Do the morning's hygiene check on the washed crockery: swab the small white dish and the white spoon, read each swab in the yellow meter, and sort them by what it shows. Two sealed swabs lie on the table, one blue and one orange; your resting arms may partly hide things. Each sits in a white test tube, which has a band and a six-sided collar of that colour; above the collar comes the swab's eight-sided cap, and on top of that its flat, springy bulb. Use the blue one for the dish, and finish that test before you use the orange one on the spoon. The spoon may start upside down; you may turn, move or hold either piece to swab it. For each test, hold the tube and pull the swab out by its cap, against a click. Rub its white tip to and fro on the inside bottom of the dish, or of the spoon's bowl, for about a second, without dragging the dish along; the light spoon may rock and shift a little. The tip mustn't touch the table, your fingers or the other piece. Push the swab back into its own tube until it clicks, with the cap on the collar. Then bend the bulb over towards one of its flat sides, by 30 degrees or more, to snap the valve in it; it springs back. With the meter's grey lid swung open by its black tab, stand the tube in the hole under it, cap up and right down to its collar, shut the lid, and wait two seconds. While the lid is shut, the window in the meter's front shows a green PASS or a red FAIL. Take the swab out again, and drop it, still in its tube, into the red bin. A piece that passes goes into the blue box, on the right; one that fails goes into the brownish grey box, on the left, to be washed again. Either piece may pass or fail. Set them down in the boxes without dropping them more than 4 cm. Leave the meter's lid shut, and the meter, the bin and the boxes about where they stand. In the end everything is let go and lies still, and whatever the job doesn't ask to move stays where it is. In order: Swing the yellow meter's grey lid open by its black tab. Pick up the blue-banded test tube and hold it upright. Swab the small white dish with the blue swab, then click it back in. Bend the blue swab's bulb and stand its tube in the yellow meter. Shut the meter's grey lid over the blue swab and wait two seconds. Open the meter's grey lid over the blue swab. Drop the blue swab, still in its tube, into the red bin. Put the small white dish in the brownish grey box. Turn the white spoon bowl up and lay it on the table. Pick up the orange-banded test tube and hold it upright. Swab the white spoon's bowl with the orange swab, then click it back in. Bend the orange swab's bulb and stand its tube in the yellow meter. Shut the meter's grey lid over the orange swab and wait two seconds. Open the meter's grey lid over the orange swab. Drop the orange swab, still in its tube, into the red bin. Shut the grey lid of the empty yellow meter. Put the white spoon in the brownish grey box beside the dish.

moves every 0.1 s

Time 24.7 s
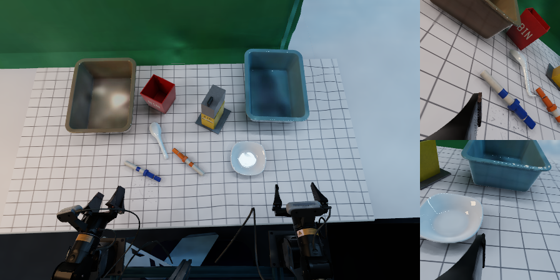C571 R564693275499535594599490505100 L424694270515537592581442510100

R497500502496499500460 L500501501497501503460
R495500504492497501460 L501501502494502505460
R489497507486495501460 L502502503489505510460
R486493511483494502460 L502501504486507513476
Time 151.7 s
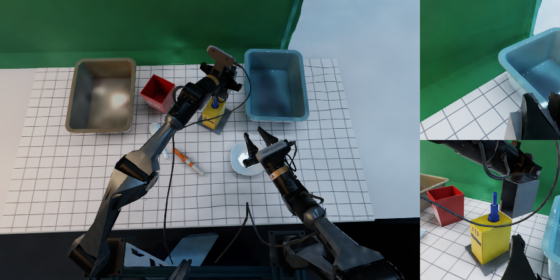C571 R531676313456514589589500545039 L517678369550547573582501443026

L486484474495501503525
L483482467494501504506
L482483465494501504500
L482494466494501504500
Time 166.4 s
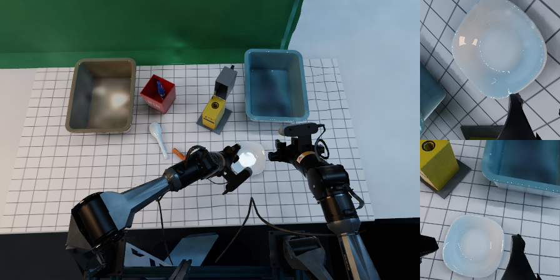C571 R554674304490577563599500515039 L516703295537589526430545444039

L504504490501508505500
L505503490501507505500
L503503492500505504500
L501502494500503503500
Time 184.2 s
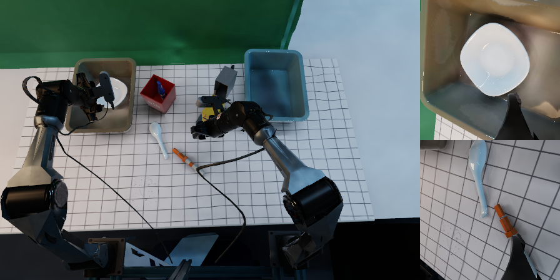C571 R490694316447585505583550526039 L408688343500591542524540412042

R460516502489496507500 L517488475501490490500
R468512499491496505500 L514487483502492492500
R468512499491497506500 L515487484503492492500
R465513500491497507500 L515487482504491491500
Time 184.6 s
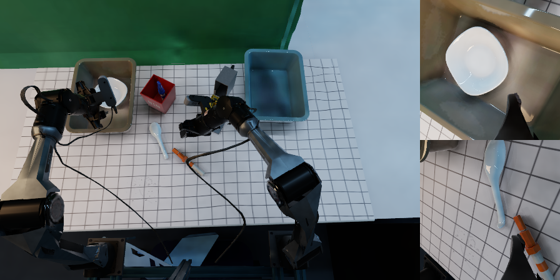C571 R479700318442581495579557523039 L412686336504591542537537415042

R460515502491496508500 L518487479504490490500
R468512499492497506500 L514487484503492492500
R468511499493496507500 L514487484503492492500
R465512500493496508500 L515487481503491491500
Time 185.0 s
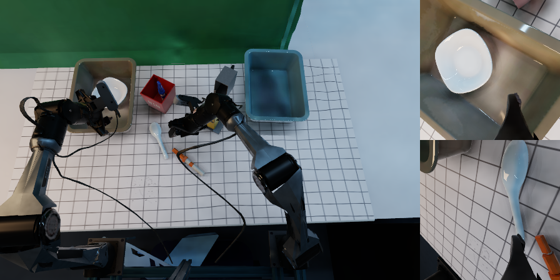C571 R468706320437576487574564520039 L416685329508590543549534420042

R460514502493496510500 L517487478503489490500
R468510499494496507500 L514488484503492492500
R481504495496497504500 L517487480504490490500
R491498494498498502500 L521486473504487487500
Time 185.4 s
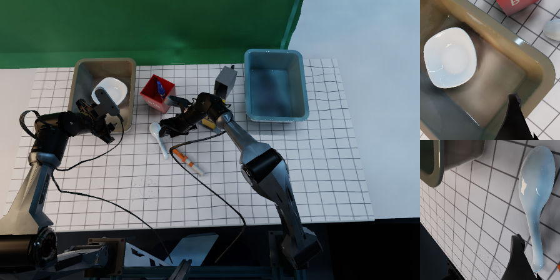C571 R460710321433572482569570518039 L422683322512588546562530427042

R495495494 L518487478504489489500
R496495495 L519486476503488488500
R497496495 L521486473503486487500
R497496495 L517487478503489489500
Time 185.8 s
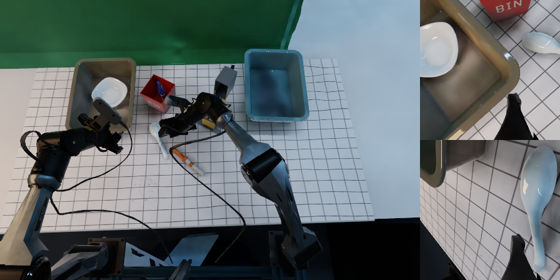C571 R459710321432571482569570518039 L428681313516586549575522438042

R497496495 L518487476504488488500
R497496495 L519487474504487487500
R497496495 L516488478503489489500
R497496495 L514488480503490490500
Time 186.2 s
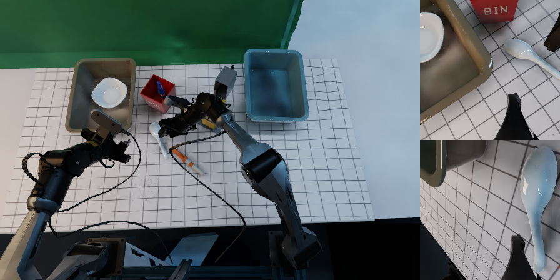C571 R459710321432571482569570518039 L434678306520582553585512449042

R497496495 L512489482503491492500
R497496495 L511489482503491492500
R498497496 L509490485503492494500
R498497497 L506491490503495496500
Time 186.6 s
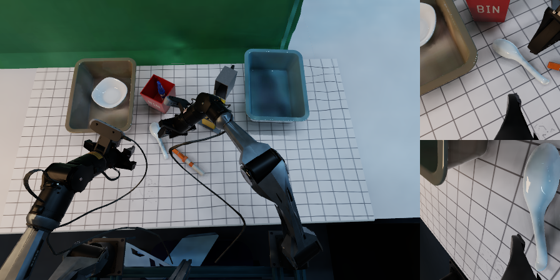C571 R459710321432571481569571518039 L438677300521581555591505458042

R499497497 L505492493503496497500
R499497497 L504492494504497497500
R499497498 L504492493504496497500
R499497498 L504491493504497497500
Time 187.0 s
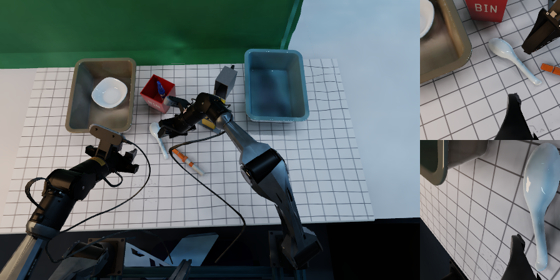C571 R459710321432571481569571518039 L440676297522579557593502463042

R499497498 L504492494503497498500
R499497498 L504492494503497498500
R499497498 L503492496503498498500
R499497498 L500493498503499499500
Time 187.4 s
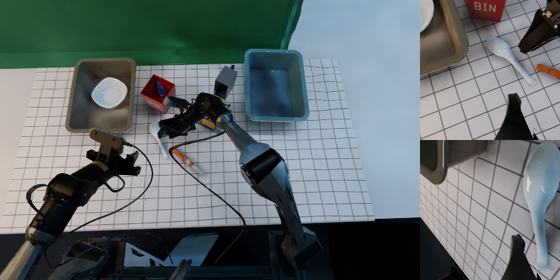C571 R459710320432571480569571518039 L441676295521579558594500466042

R499498498 L499493500503500500500
R499498499 L500494500503501500500
R499498499 L500494501503501500500
R500498499 L500493501503501500500
R500498500 L500493501503501500500
R500498500 L500493501503501500500
R500498500 L500493501503501500500
R500498500 L500493501503501500500
R500498500 L500493501503501500500
R500498500 L500493501503501500500
L500494501
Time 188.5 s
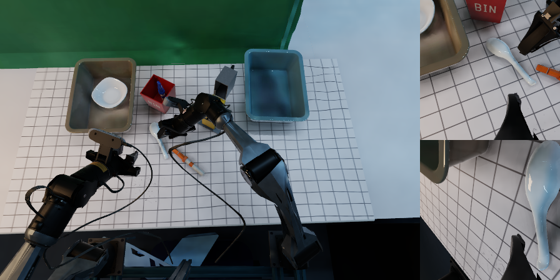C571 R459710320432571480568571518039 L441675295521578559594500466042

L500495501
R500498500 L500497501
L500498501
L500498501
L500498500
L500498500
L500498500
hold
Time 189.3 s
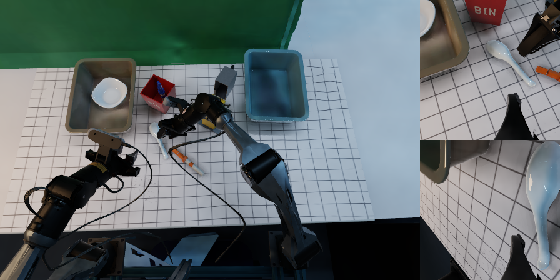C571 R459710320432571480568571518039 L441675295522577560594500466042

hold
hold
hold
R500500500500500500484
R500500500500500500484
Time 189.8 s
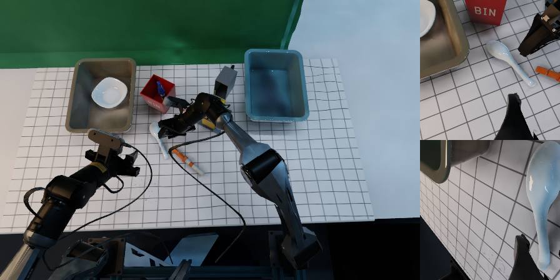C571 R459709320432571480568571518029 L441674295522577560594500466042

R500500500500500500491
hold
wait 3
R498506499
R495511498
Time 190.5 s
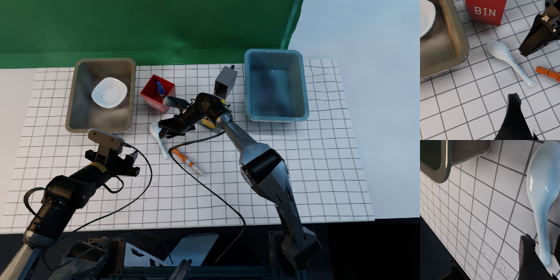C571 R458709320432570480568571518024 L441674295522577560594500466042

R492519497
R490525497500501500500
R491529498
R494525500
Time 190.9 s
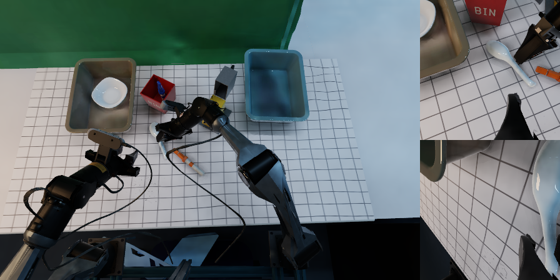C571 R455713318431570480567572518024 L441674295522577560594500466042

R495522501
R495519501
R494518501
R494518501
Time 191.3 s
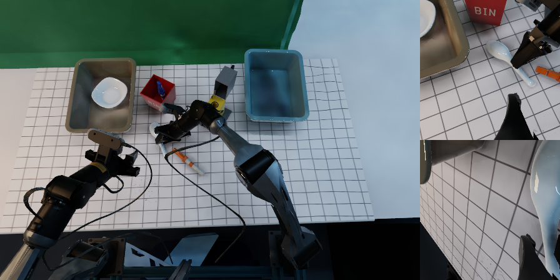C571 R454717317432570479568571517024 L441674295522577560594500466042

R495515502
R494513503
R494512503
R494512503
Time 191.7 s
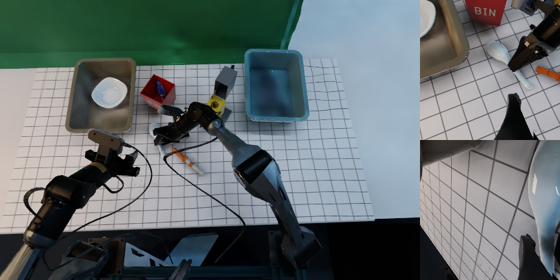C571 R453719316432570479568571518024 L441674295522577560594500466042

R496511503
R497510503
R498509504
R499508504
R499508504
R499508504
R499508504
R499508504
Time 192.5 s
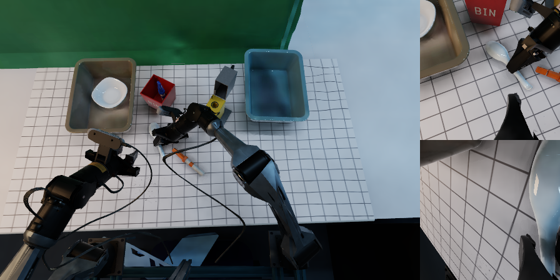C571 R452720316432570479568571518024 L441674295522577560594500466042

R499508504
R499507503
R500504502
R500503501
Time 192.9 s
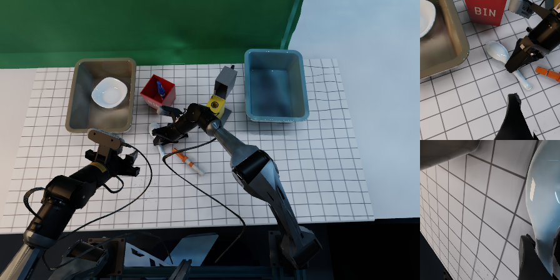C571 R451721317432570480568571518024 L441674295522577560594500466042

R500503500
R501503500
R500503500
R501503500
R501503500
R501503500
R501503500
R501503500
R501503500
R501502500
R501502500
R501502500
R500502500
R501502500500501500476
R500502500500500500476
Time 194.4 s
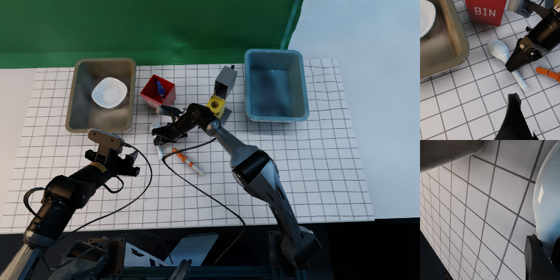C571 R451720317431570481567572519012 L441674295522577560594500466042

R502503499499501499487
R503505498498501498489
R503506498498501498489
R503506498498501498489
R503506498498501498490
R503506498498501498490
R504498498498501498490
R504491498498501498490
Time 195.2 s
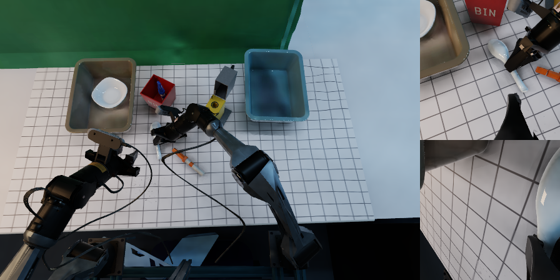C571 R450720317430569481567572519011 L441674295522577560594500466042

R507481498498506495490
R509471498500511492490
R511471499502516490490
R510474500505519489490
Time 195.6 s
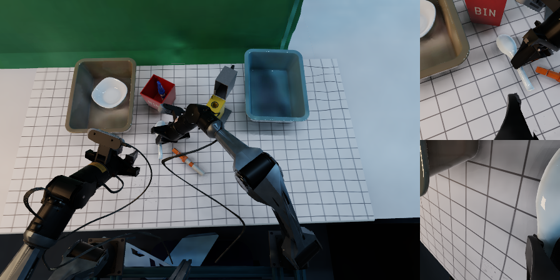C571 R454715317436576489576565509011 L441674295522577560594500466042

R510480500507521490490
R512484501508523491490
R513484502509523494490
R513483503510523497490
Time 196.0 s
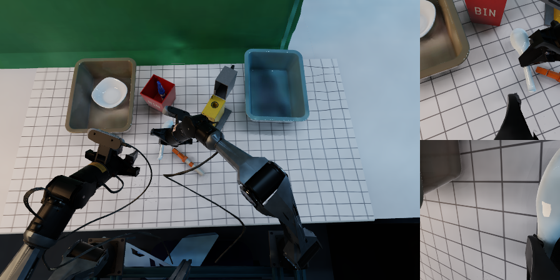C571 R458712316445583509583556493011 L441674295522577560594500466042

R514481503512523500490
R514480503513523503490
R515478503514522507490
R515477503514521511490
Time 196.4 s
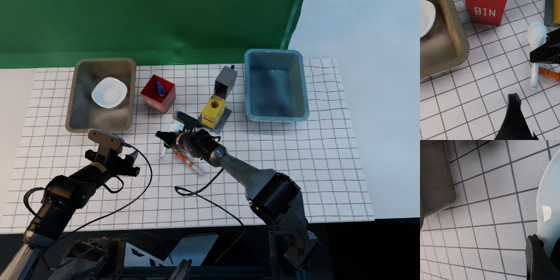C571 R463710316450580533579558479011 L441674295522577560594500466042

R515476502512518515490
R514475502511516519490
R508478502508509514490
R506479502506507515490
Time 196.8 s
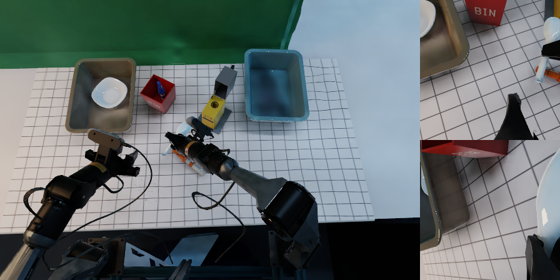C571 R468707316446569548565571472011 L441674295522577560594500466042

R507479501505505515490
R508480500504505515490
R504482500503503512490
R505483502502501511490
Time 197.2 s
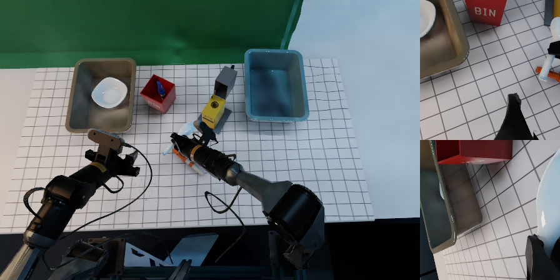C571 R470705315440561552554579470011 L441674295522577560594500466042

R506483502502501512490
R507483501501502514490
R507483500501502514490
R504484501501501510490
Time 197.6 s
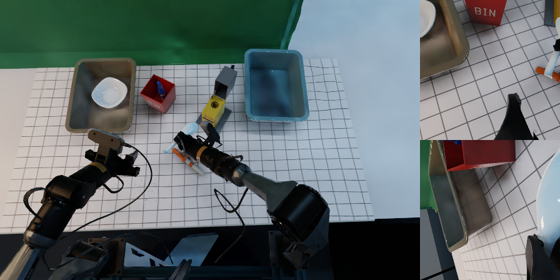C571 R472703315435554553542584466011 L441674295522577560594500466042

R502486501502500506490
R501487501502499503490
R501488501503499502490
R501489502502500502490
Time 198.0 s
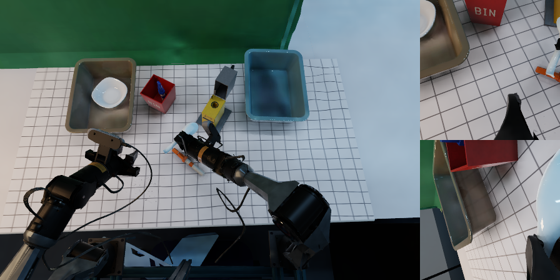C571 R472702315433553553540585466011 L441674295522577560594500466042

R501489502503500502490
R501489502503500502490
R501489502503500502490
R501489502
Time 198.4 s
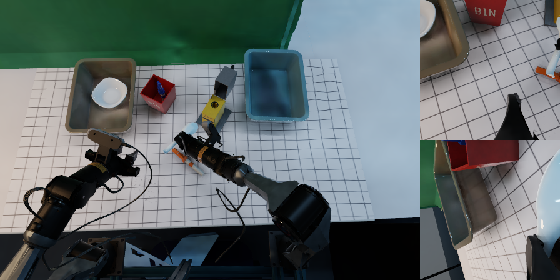C571 R472702315433552553540585467011 L441674295522577560594500466042

R501490502
R501490502
R501489502
R501490502
R501490501
R501490501
R501490501
R501490502
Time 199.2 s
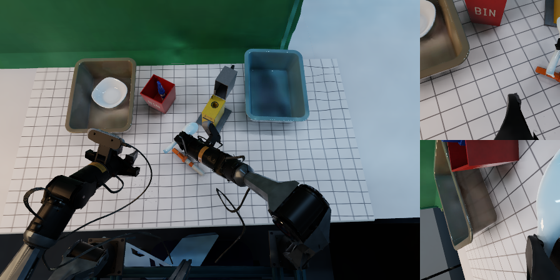C571 R472702315433552553540585467011 L441674295522577560594500466042

R501490502
R501489501
R501489502
R501490502
R501489502
R501489502
R501489502
R501489502
R501489502
R501489502517489488490
R501491501532477474490
R501493501544469464490
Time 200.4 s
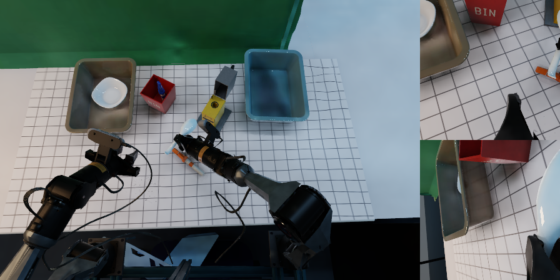C571 R472701315433551553556583491011 L441674295522577560594500466042

R501494501548465460490
R501494501549465459490
R501495501549465459490
R502495501550465458490
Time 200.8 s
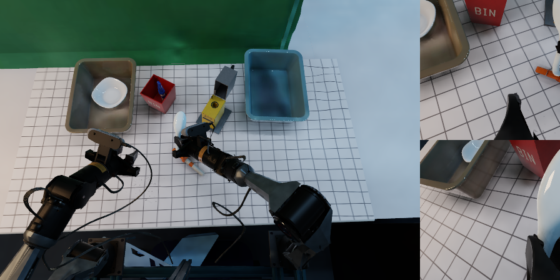C571 R472701315432551553573540555011 L441674295522577560594500466042

R502495501549465458490
R502496501549465458490
R503496502548466459490
R503495502549466459490
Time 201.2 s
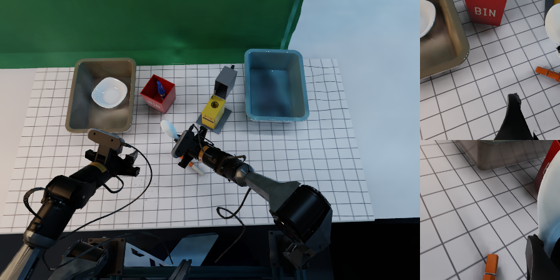C571 R472700315433551553545471585011 L441674295522577560594500466042

R502495502549466459490
R502496502549466458490
R502495502548467459490
R513498500534477470490
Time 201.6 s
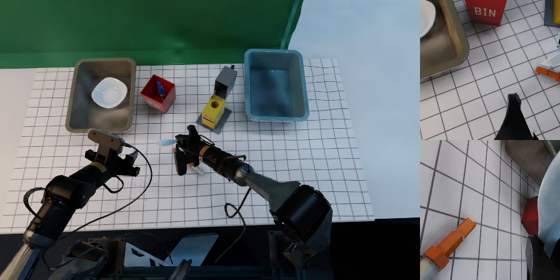C571 R472701315433551554488421560011 L441674295522577560594500466042

R524501498520487482490
R536504496510495490490
R540505495508497492490
R541504494508496493490
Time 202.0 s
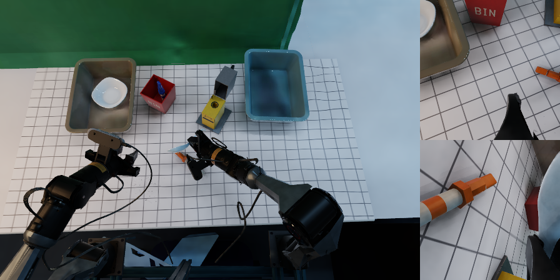C571 R484704314437554555471417548011 L441674295522577560594500466042

R530501496506497495490
R529500496506497496490
R533501495506498495490
R539504494507498494490
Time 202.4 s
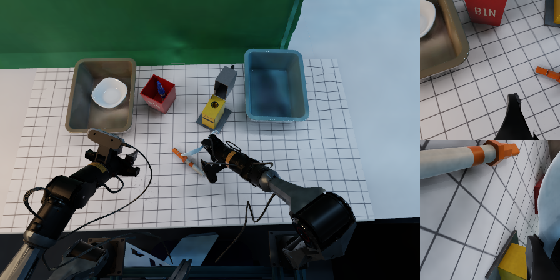C571 R496706313439555557465417543011 L441674295522577560594500466042

R529502495505498496490
R529502495505498496490
R533502495505499496490
R538505494505500495490
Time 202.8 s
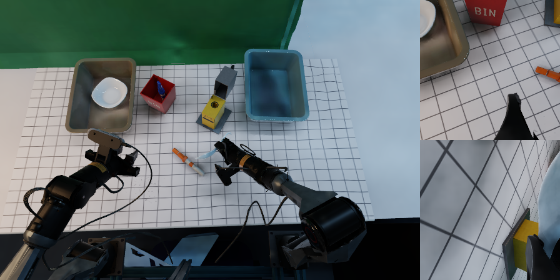C571 R507709311442556559460417540011 L441674295522577560594500466042

R529503495504499496490
R524505496503499497490
R520506496502499498490
R519507496501499498490
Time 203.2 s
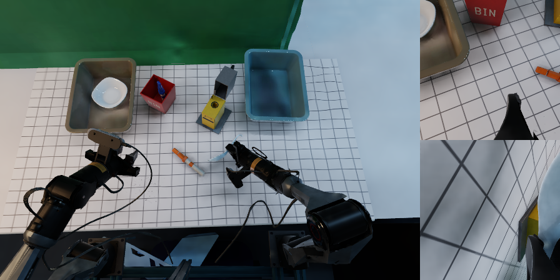C571 R516711310444557560457418537011 L441674295522577560594500466042

R516507496501499498490
R513507496
R507506497500500499490
R504508497
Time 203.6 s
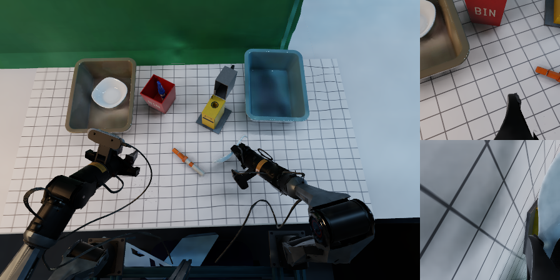C571 R520713310445557560455418536011 L441674295522577560594500466042

R503509498
R503510499
R503510499499501500490
R503510500
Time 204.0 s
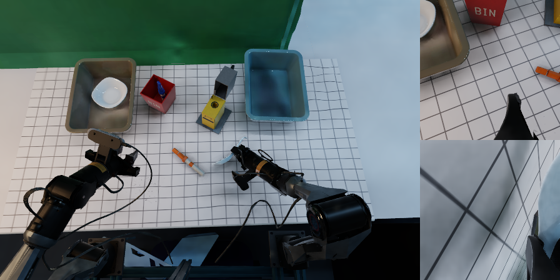C571 R520715309445558560454419536011 L441674295522577560594500466042

R503509499
R503506500
R502504500
R502502500
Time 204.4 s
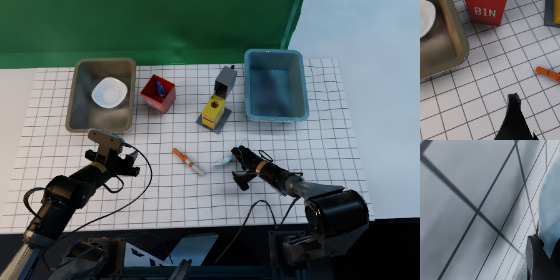C571 R521717309445558560453419536011 L441674295522577560594500466042

R502502500
R502502500
R501502499
R501502499
R501502499
R501502499
R501502499
R501502499
R501502499
R501502499
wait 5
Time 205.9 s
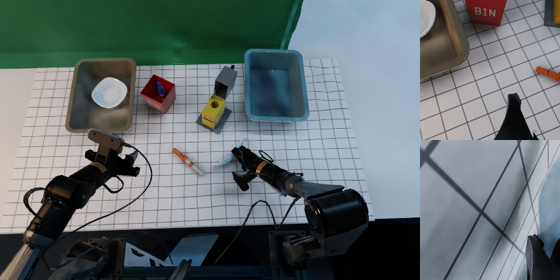C571 R521717309445558560454419536011 L441674295522577560594500466042

R500500501499500500531 L504504500497498498500
R500500500499500500531 L508507500494496497500
R500500500500500500523 L515514500488491494500
R500500501500499499505 L520520499482488493500
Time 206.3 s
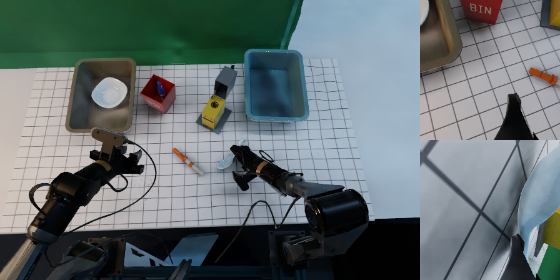C571 R521717309445558560455419537041 L445676296523579556595493471042

R502496497 L522525498479486493500
R505492494 L522526497479485493500
R510483487 L522526496479483495500
R514476482 L523526496479482496500
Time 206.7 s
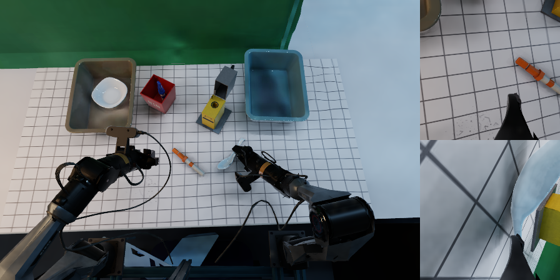C571 R523713307445557560456418537041 L453683296522588542597480490042

R514468482499500499500 L520523496482484497500
R512464484 L516521497484485499500
R511461487499502499500 L515519497486487500500
R509474492 L509514497490491500500
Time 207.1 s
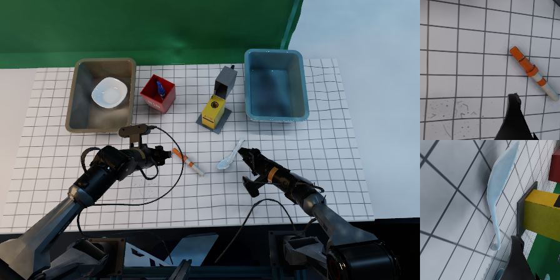C571 R527702302444558559457418539041 L460688296520593532597477508042

R509476498499509501500 L511516496489488501500
R510475500499516504500 L516520496486485501500
R510475502498521507500 L521524496483480502500
R509479502497522509500 L521526496483479503500
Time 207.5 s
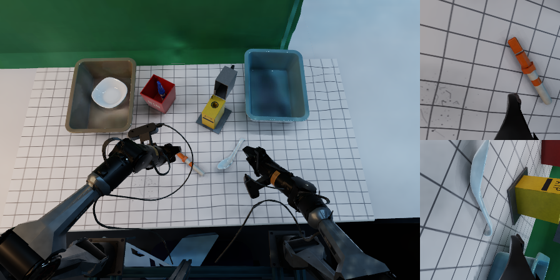C571 R529695301451557566468418547041 L466693296516596522594478527042

R509482502495522510500 L522526495484478503500
R509484501494522512500 L521526495485478504500
R508484501494522513500 L521526495486477505500
R507482502495522513500 L521525495487477506500
